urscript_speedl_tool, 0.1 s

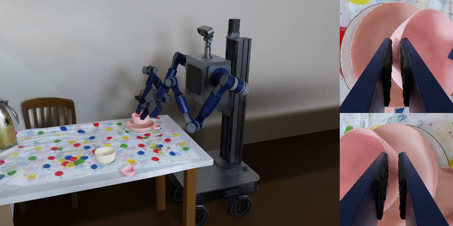R -203 716 1978, -33 76 -57, -29 49 82, 9. L -165 711 1872, -53 80 30, -26 -49 83, 7. Base. Camera 825, 0 34 94, 100 0 0

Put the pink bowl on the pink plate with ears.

speedl(in_tool([-0.020, 0.039, 0.066, 0.01, 0.02, -0.03]), a=5) # right
rq_move(255) # right
speedl(in_tool([-0.017, -0.038, 0.068, -0.01, 0.04, -0.01]), a=5) # left
rq_move(255) # left
set_base([0.000, 0.000, 0.00])
